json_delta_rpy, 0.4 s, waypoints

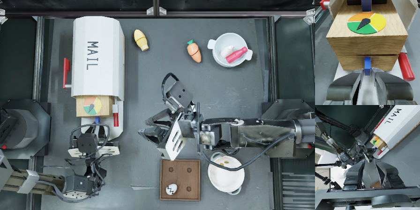R 0 26 279, 8 84 -53, 67 -44 -60, 26. L 14 195 64, 86 4 -51, 5 -100 0, 10. Camera -8 0 851, 11 -1 -99, 0 -100 1

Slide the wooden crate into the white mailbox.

{"right": {"position": {"x": -0.1, "y": -0.1, "z": -0.9}, "rotation": {"roll": 0.0, "pitch": 0.1, "yaw": 0.1}}, "left": {"position": {"x": 15.1, "y": -0.3, "z": 1.1}, "rotation": {"roll": 0.4, "pitch": 0.1, "yaw": -0.7}, "grip": 0.00}}
